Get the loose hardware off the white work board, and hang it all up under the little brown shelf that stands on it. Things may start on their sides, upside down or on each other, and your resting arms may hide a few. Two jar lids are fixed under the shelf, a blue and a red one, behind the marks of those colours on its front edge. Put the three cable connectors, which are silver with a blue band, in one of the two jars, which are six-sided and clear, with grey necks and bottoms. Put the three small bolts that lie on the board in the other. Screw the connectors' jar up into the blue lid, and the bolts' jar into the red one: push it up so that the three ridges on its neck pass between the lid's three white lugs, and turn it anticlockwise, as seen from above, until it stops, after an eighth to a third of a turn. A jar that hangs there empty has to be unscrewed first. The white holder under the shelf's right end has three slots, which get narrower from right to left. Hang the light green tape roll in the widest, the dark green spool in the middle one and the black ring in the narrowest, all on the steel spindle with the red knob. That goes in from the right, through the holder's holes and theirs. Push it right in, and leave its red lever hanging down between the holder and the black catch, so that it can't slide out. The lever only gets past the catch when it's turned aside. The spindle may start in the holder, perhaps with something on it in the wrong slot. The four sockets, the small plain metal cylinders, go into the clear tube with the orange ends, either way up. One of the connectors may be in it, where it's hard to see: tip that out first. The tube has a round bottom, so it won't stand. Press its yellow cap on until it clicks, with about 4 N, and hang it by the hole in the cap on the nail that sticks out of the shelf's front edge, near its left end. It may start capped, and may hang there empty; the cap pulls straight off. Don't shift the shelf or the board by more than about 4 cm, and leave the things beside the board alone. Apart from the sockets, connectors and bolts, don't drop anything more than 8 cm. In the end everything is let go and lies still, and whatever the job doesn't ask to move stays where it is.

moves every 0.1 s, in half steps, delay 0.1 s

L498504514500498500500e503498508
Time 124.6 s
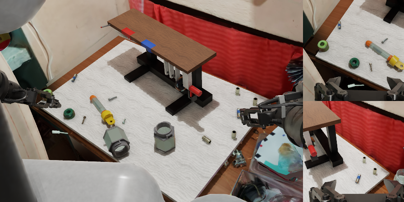C544 R545642385486559580598499518090e581587237 L416642401517583553596498473090e323567327

L493516556502492498500e513490526
L487534610503486495500e527484552
L477554650507482495500e541486574
L472572675511482496500e552496590
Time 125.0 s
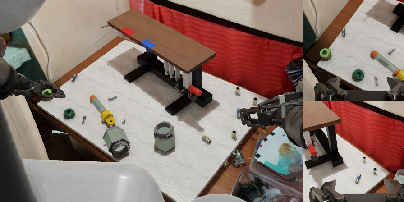C544 R545642385486559580598499518090e581587237 L415648421516580558598496480090e328565336

L470590680514488500500e562510599
L476596668514494502500e566524598
L484592641515498504500e561534585
L490576605513502504500e550534566
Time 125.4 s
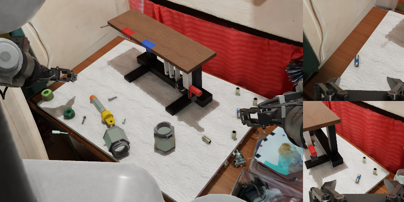C544 R545642385486559580598499518090e581587237 L412665455514573567599497483090e339567353

L494550562509502503500e531524539
L495520527e513512516
L497506507
hold
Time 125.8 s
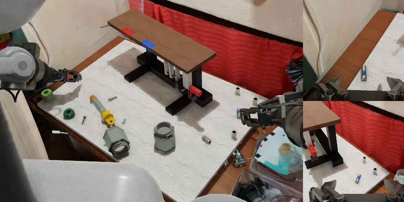C544 R545642385486559580598499518090e581587237 L412671462513570570598499482090e344571360

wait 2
L502502502500500500492
L503504504500500500492
L503506506500500500484
L503506506500500500484
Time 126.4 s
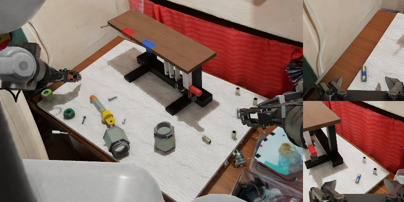C544 R545642385486559580598499518090e581587237 L412672463513570570598499482081e344571360

L503504506500500500484
L503504506500502500484
L504510511500502500484
L503516516500500500484
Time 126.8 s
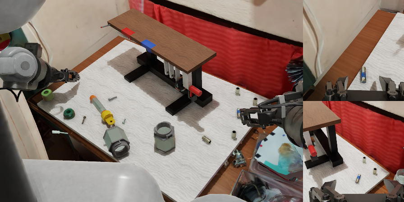C544 R545642385486559580598499518090e581587237 L413673464514570570598499481059e345572361

L503518516500500500484
L505516515500500500484
L504510511500500500484
L503502506500500500487
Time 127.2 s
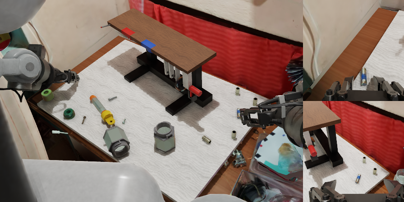C544 R545642385486559580598499518090e581587237 L413676467514571569598499481037e348574364

L500498502500500500484
L500500500500500500484
L500500500500500500485
L500500500500500500488
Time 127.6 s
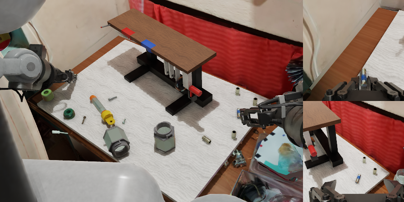C544 R545642385486559580598499518090e581587237 L413677467514571569598499481014e348574364

L500500500500500500491
L500500500500500500493
L500500500500500500495
L500498500500500500495
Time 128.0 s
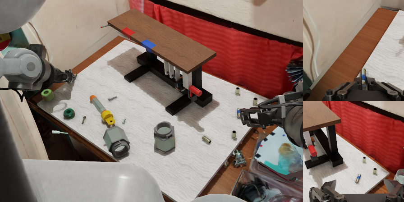C544 R545642385486559580598499518090e581587237 L413677467514571569598499481010e348573364

L500464500
L500430500
L503440504
L506478501
L501504496
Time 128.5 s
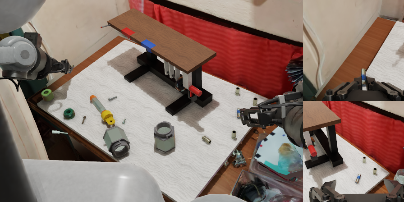C544 R545642385486559580598499518090e581587237 L413667468514570570598499481010e346570362

L499504496
L500504498
L500502498
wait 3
L502498502502500500492e500500500
L512486508508506499492e498500498
L523468518514512498492e497498496
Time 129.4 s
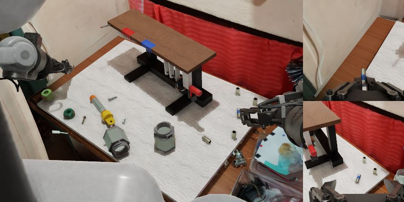C544 R545642385486559580598499518090e581587237 L414666468515569571598500479010e346570361

L535448526518516497492e497494496
L546428533524522498492e497492494
L559410534530528497492e495492493
L570400527534534496492e495490493
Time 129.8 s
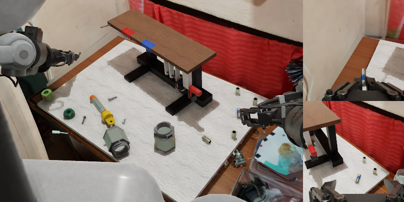C544 R545642385486559580598499518090e581587237 L424653474529556578593503464010e346569361

L578392517536540498492e494488491
L585388501539544501492e494488491
L589386485539548505492e494488491
L592392466538552508492e494488489
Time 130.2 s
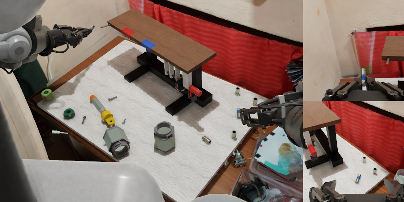C544 R545642385486559580598499518090e581587237 L442631474554535577576518438010e345566359

L588402448539556512492e494488489
L581418431540558518492e494488489
L571436419538556522492e492488487
L560456411535556526492e494488487
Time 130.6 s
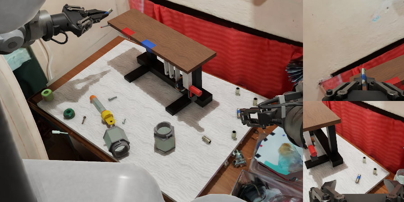C544 R545642385486559580598499518090e581587237 L459615460579525556541546421010e343564357

L544478405534556531492e494488489
L523498409532554535492e494488487
L503516414531550539492e494488487
L487526425529546540492e494490489
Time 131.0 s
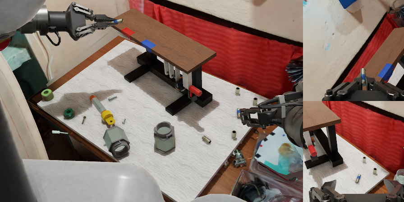C544 R545642385486559580598499518090e581587237 L464616440588538528493569428010e342562354

L473532438525542540492e494492489
L461538452523536541492e494492491
L454534467523530539492e494492491
L450530478520526535492e494492491
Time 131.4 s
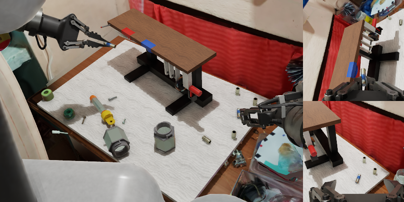C544 R545642385486559580598499518090e581587237 L457624430580558514458572445010e341560353

L453526486518520531492e497494492
L458520493513514526492e497496494
L468512493509512519492e497496496
L482504499506508509492e497498496
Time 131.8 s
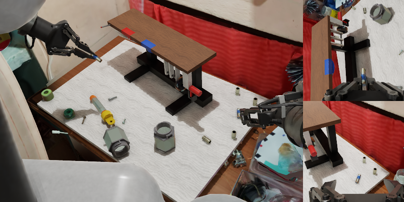C544 R545642385486559580598499518090e581587237 L447630427567574511435565461010e340559351

L494500501e500500498
hold
hold
hold
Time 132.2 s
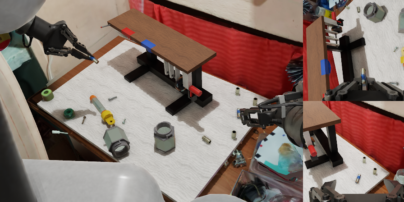C544 R545642385486559580598499518090e581587237 L446630427566574511433565463010e342558353

hold
L510510490501506506492e507498507
L538536461506524523492e534492531
L573564427513546542492e569488559
L600582399520564555492e603492582
L610586388526576558492e629504589
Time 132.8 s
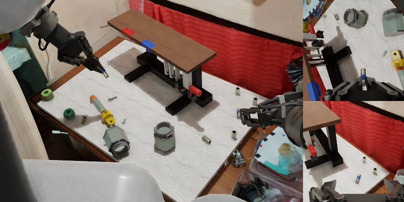C544 R545642385486559580598499518090e581587237 L457642416544590503411544491009e354558361

L618574386532580553492e643518587
L621554392534576545492e645528574
L619532402534568531492e635534556
L602516419527554518492e606532536
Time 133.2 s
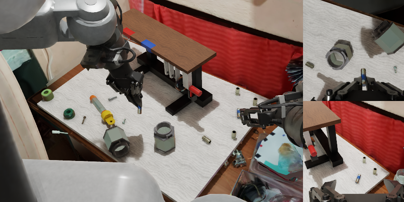C544 R545642385486559580598499518090e581587237 L480653397514598513412507547009e379561376

L564506448517532507492e564522519
L526502477506512501492e525510506
L503500495
hold
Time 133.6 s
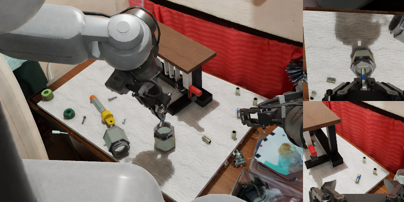C544 R545642385486559580598499518090e581587237 L488654390513597518419500559009e390565379

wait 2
L500510498
L500520500
L500528498
L500530498
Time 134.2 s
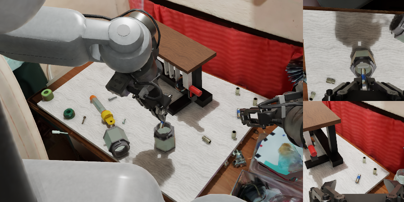C544 R545642385486559580598499518090e581587237 L488656391514597519419500559009e390566380

L500528498
L498528498
L498518498500500502514
L500508498500500502511
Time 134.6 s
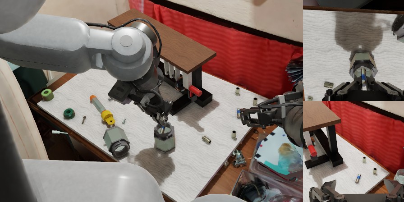C544 R545642385486559580598499518090e581587237 L488661391513597518419500559011e391569381

L500500500500500500508
hold
L500472500
L502446500
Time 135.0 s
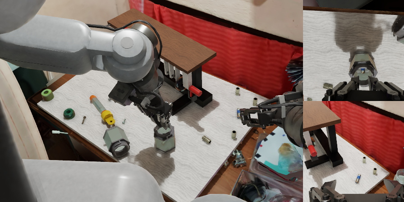C544 R545642385486559580598499518090e581587237 L488660390513598518419500559019e391568380

L503454506
L501484506
hold
hold
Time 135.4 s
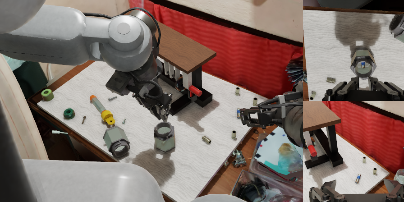C544 R545642385486559580598499518090e581587237 L488655391513597518419500559019e390565379

hold
L492504510498494500500e498498498
L471516531496472501500e489496498
L442528565494444499500e477494496
L412538590492424499500e466492492
L386542605492410499500e460490491
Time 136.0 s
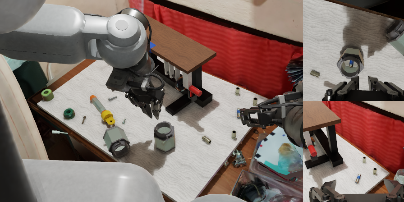C544 R545642385486559580598499518090e581587237 L478660401508598517404503527019e386564379

L367542608496402501500e459490489
L357536600499404504500e461492488
L364530580499416506500e468494489
L386520558501434506500e474494490
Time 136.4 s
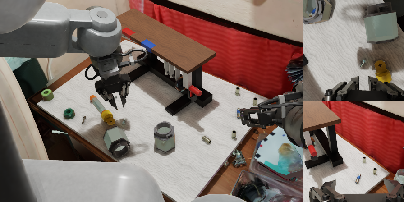C544 R545642385486559580598499518090e581587237 L450668419495599515408501460019e379563377

L427512535503458504500e483496493
L472502515502484502500e493498497
L497498505
hold
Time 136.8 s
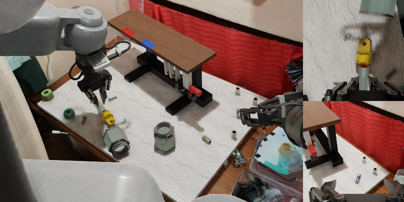C544 R545642385486559580598499518090e581587237 L441670423490598514417500444019e376562376

hold
hold
L500508502500500500518
L498520502500500500518
L496530501500500500512
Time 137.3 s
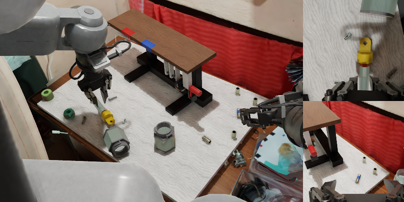C544 R545642385486559580598499518090e581587237 L442671424491598515417500444034e377563376

L492532501
L494530501
L494528501
L496518499
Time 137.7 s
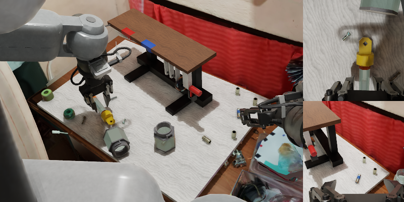C544 R545642385486559580598499518090e581587237 L441676424491598515417500445036e377565377

L498510498
L498504500500502500474
L498504500498502500474
L498504498498500500482
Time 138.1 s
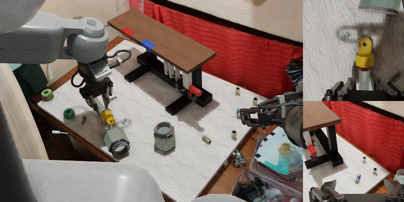C544 R545642385486559580598499518090e581587237 L441677424491598515416500445020e377566377

L498504498500498500491
L500504498500500500491
L499504496500500500491
L499474496
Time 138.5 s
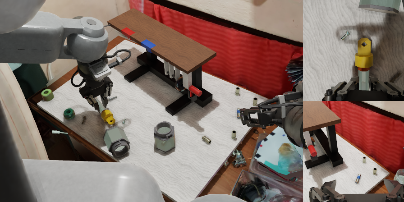C544 R545642385486559580598499518090e581587237 L440677424491598515417500445020e377565376

L499444496
L502452502e498466488
L502482502e503482495
L497504496
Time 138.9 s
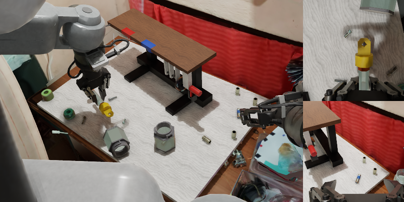C544 R545642385486559580598499518090e581587237 L440669424491598515417500445020e376561375

L499504496
L500504498
L500502498
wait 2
R499502504500502502500e503504506
R497508519499504508500e514512524
R488516539496506515500e529520552
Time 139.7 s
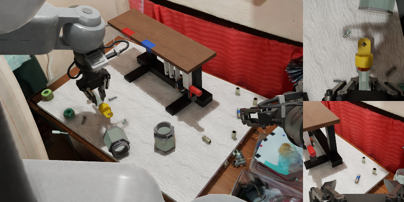C544 R544643386486559580599501516090e583588240 L440669424490598515417500445020e376561375

R485526553491510518500e542526580
R474538563487510520500e547528606
R465550567481510518500e546522624
R463560565476510512500e541508643
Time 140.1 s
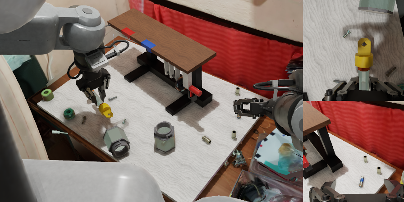C544 R542652397486565575599516505090e589592258 L440669424490598515417500445020e376561375

R457560558471506507500e530492651
R465562547467506500500e518478651
R478560534466508490500e505466647
R492544524469506483500e493450635
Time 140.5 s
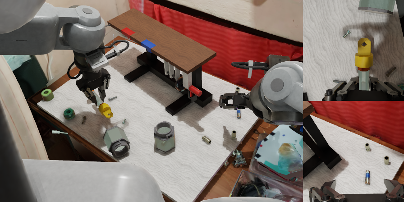C544 R537666404491581558598517492090e594589284 L440670424490598515417500445020e376561375

R504522522474506478500e486442616
R514512512478506477500e480446595
R512504508483504483500e481454568
R511500506490502490500e487470541
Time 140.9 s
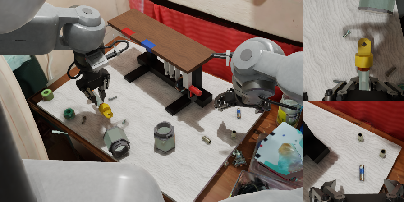C544 R539670406503590544599503486090e592581302 L440670424490598515417500445020e376561375

R505498505497500494500e495486517
hold
hold
hold
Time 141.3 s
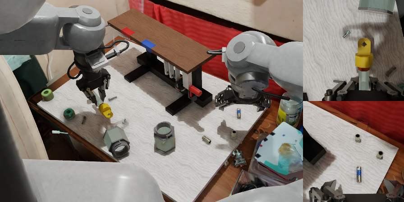C544 R540670407507591542599499486090e590578307 L440670424490598515417500445020e376561375

hold
R500504502500500500492
R501506504500500500492
R501510504500500500484
R501510504500500500484
R501510504500500500484
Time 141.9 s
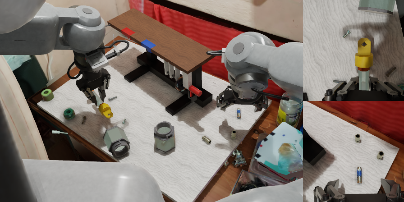C544 R540671407507591542599499486073e590578307 L440670424490598515417500445020e376561375

R503510504500500500484
R503518506500502500484e494486513
R502524510500502500484e491484520
R502524512500500498484
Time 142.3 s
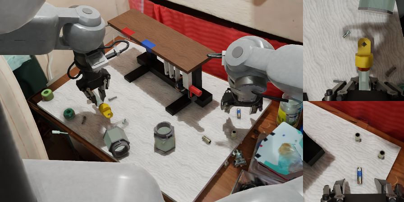C544 R540673408507591542599500485055e589577309 L440670424490598515417500445020e376561375

R502524514500500498484
R501518506500500498484
R502508502500500500485
R500502500500500500484
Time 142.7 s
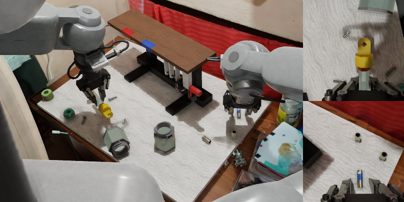C544 R540677410508590542599499484031e588576312 L440670424490598515417500445020e376561375

R500502500500500500484
R502502500500500500484
R502502500500500500487
R502502500500500500490
